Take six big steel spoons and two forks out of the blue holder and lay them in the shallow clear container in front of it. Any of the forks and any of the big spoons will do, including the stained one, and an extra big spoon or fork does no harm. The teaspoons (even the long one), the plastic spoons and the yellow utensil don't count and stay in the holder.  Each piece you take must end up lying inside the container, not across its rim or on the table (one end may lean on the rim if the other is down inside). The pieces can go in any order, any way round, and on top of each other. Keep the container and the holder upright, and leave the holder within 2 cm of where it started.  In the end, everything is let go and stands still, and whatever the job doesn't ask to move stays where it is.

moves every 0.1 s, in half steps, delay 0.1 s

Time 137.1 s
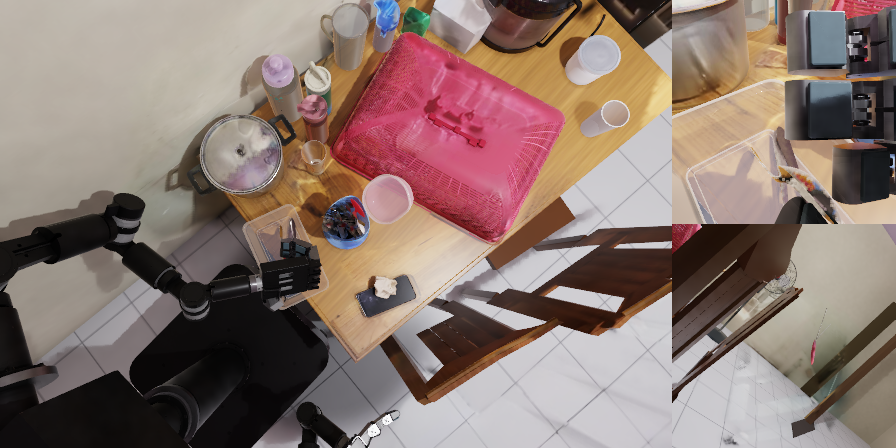C583 R545778155565535567429498570114e481776096 L466799266467572561579485560000e359763280

L511520486497504496500
L509518486496504498500
L505510494
L505510494
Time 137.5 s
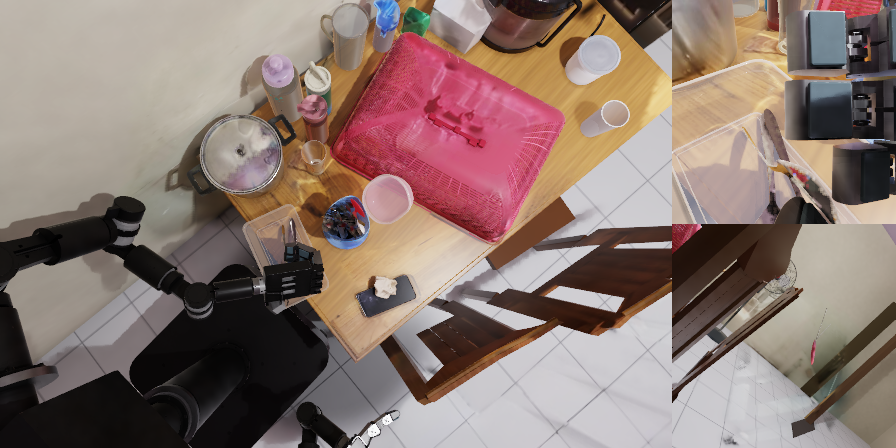C583 R545778155565535567429498570114e481776096 L468803263470574560580485558000e359764278

L505516494499502497500
L506516492
L505514494498502499500
L504512493
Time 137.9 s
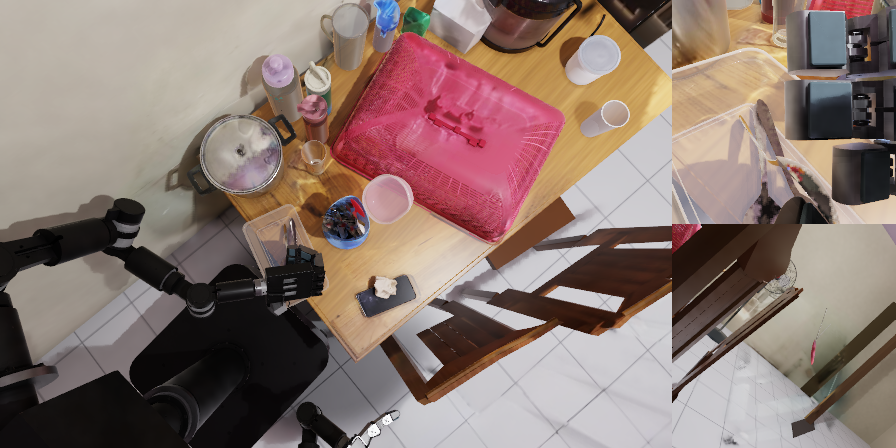C583 R545778155565535567429498570114e481776096 L469806261472575560580485557000e358765277

L503510495498502499500
L504508497
L504508497499502497500
L502508496
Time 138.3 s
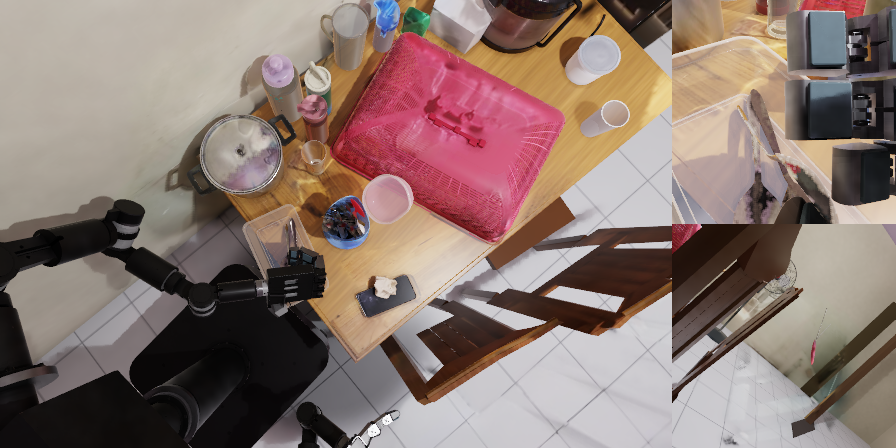C583 R545778155565535567429498570114e481776096 L470808260473576559581485557000e358765276

L502508496
L503508499498502499500
L502506496
L502506496
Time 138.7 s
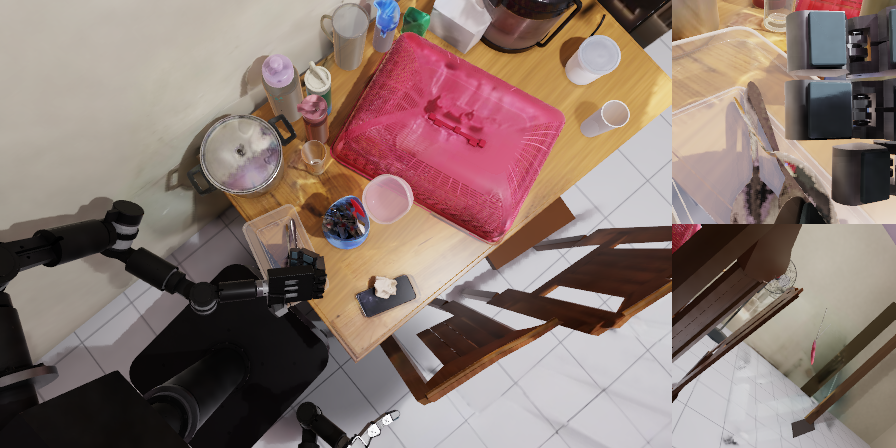C583 R545778155565535567429498570114e481776096 L470809259475577558582485556000e357766276

L501506498
L501504498
L501504498
L503504499
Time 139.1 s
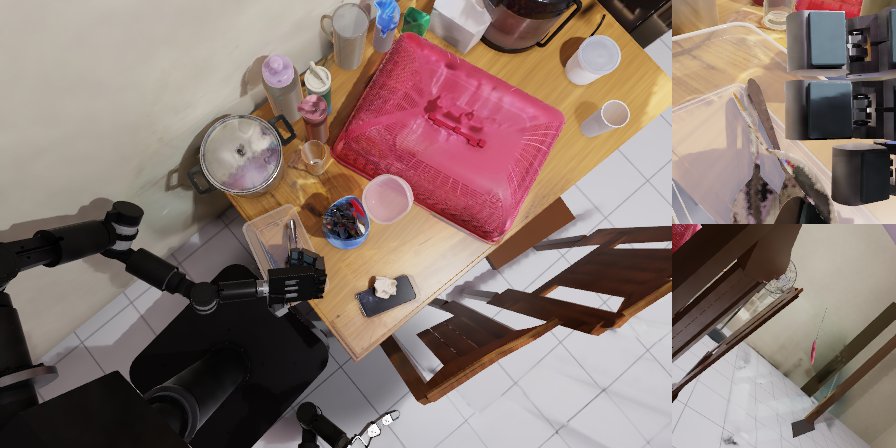C583 R545778155565535567429498570114e481776096 L470811259475577559582485556000e357766275

L503504499498502499500
hold
L501504498
L501504498
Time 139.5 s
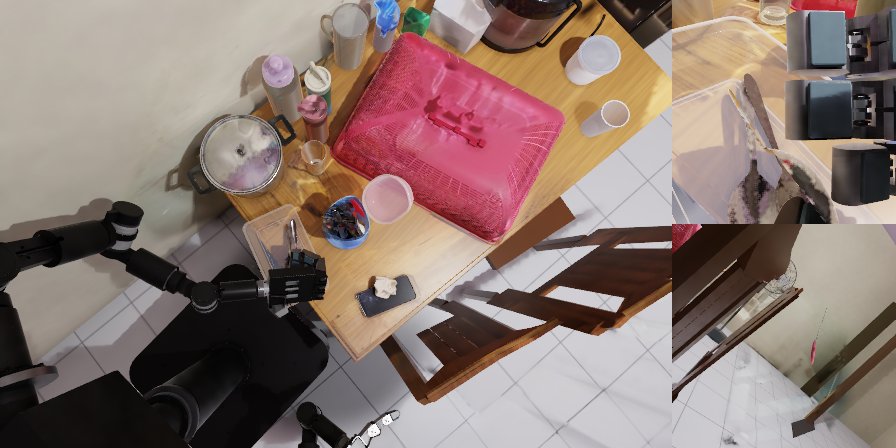C583 R545778155565535567429498570114e481776096 L471811259476578558582485555000e356766275

L501504498
L501504498
L501504498
L501504498498502499500
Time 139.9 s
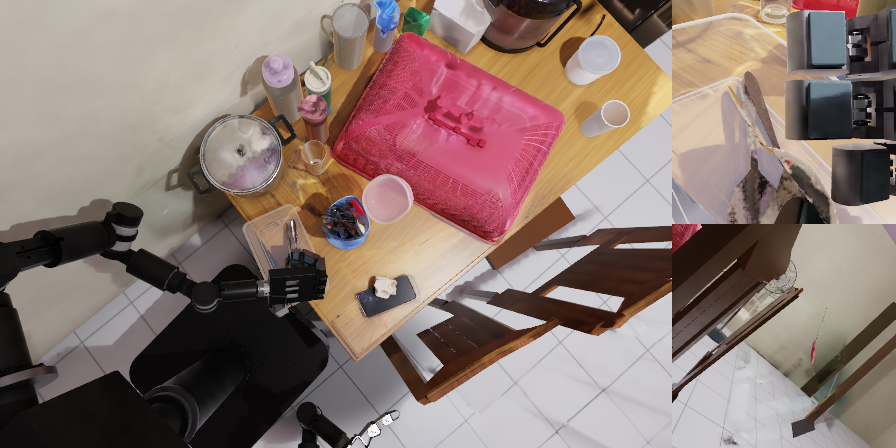C583 R545778155565535567429498570114e481776096 L471812259475578558582485555000e356766275

hold
hold
hold
hold
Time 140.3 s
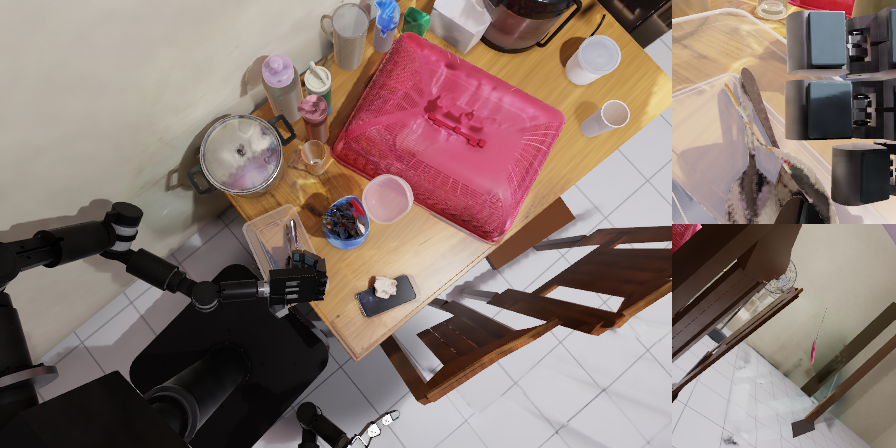C583 R545778155565535567429498570114e481776096 L471813258476578558583485554000e356766275

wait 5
L500500500500500500522
L500500500500498500522
L500500500500500500507
hold
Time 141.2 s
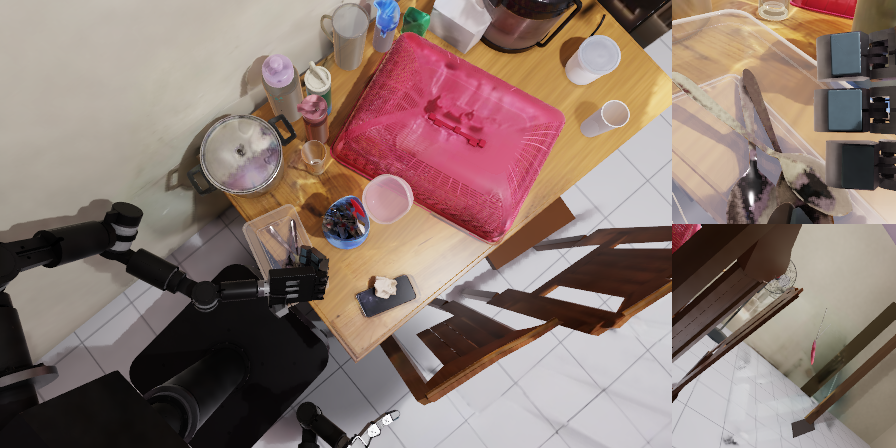C583 R545778155565535567429498570114e481776096 L471813258476578558582485555023e356766275

hold
hold
hold
L498496499
L497494496
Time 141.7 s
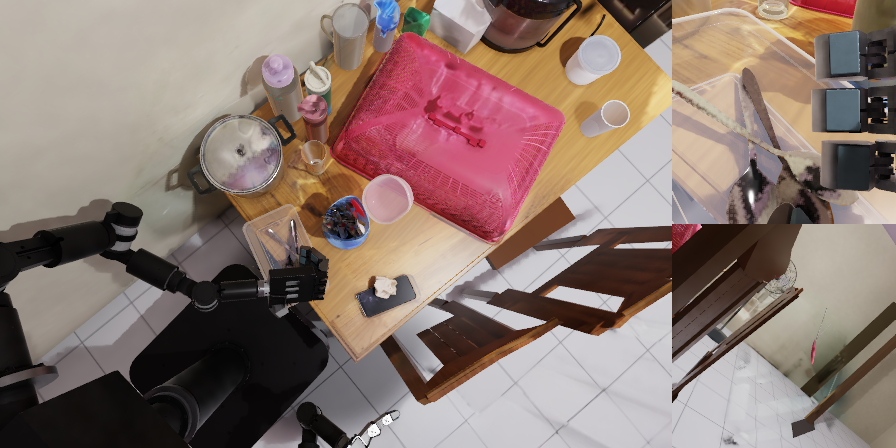C583 R545778155565535567429498570114e481776096 L471813258476578557582485555022e356766274

L495460496495490488500
L495424496486480478500
L502420501485478475500
L508426502487478476500
